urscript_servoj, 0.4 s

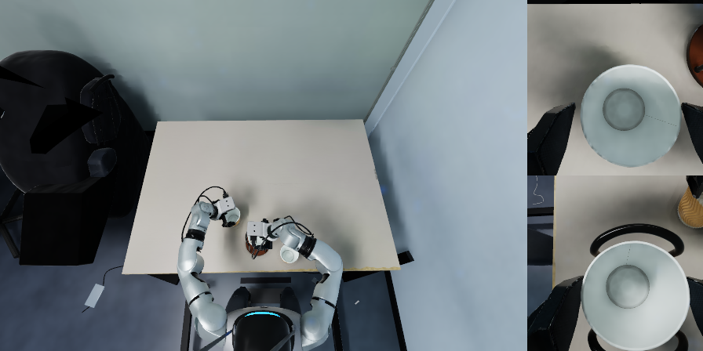R joints -84 -37 63 3 41 54 51, 284 43 116, -5 57 -82, 100 4 -3, 71. L joints -75 46 -56 49 -25 19 -68, 381 155 82, 21 -53 -82, -92 -39 2, 81. Camera 73 -2 1053, 45 3 -89, 6 -100 -1
servoj([-1.4684, -0.6501, 1.0913, 0.0564, 0.7171, 0.9430, 0.8866]) # right
rq_move(33) # right
servoj([-1.3036, 0.7943, -0.9709, 0.8492, -0.4344, 0.3324, -1.1878]) # left
rq_move(4) # left

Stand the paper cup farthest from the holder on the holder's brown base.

servoj([-1.4182, -0.6404, 1.1170, 0.0581, 0.6842, 0.8961, 0.8519]) # right
rq_move(36) # right
servoj([-1.3107, 0.7811, -0.9783, 0.8569, -0.4263, 0.3328, -1.1872]) # left
rq_move(0) # left
